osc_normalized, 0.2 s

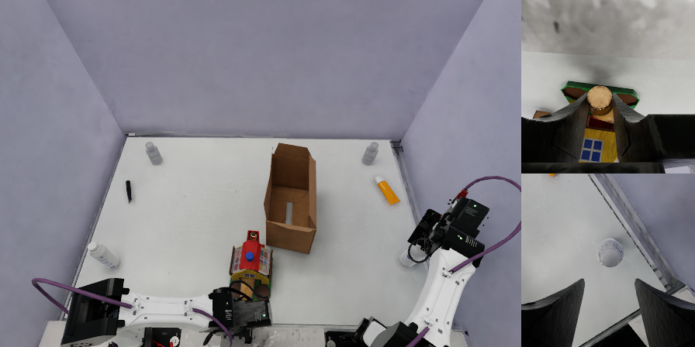R 229 -472 185, 46 -33 -82, -59 -81 0, 60. L 85 24 39, 9 -14 -99, 5 99 -13, 28. Camera -86 -35 980, 56 2 -83, 2 -100 -1

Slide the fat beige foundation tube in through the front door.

[0.000, 0.000, 0.000, 0.000, 0.000, 0.000, -0.39, 0.003, -0.001, -0.003, -0.005, -0.003, 0.000, 1.00]
